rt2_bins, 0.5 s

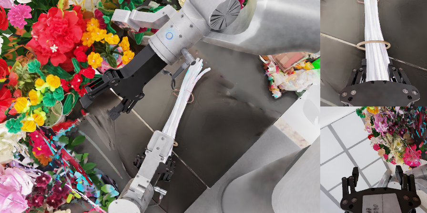R 361 149 294, 12 91 -39, -41 -31 -85, 69. L 254 114 37, 23 -65 -73, -94 -33 0, 36. Camera 162 208 962, 18 -18 -97, -71 -71 0

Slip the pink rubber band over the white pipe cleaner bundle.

0 128 128 128 128 128 128 2 129 126 121 128 128 128 255
